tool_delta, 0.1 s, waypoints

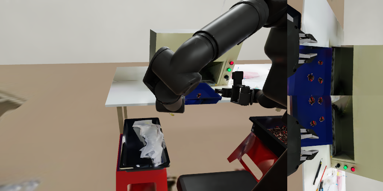R 514 419 782, -4 36 93, 100 1 4, 43. L 142 426 760, -9 36 93, 99 -1 10, 40. Camera 495, 0 51 86, 100 0 0

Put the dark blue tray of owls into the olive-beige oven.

R495506501499499499499 L499496500500499501502
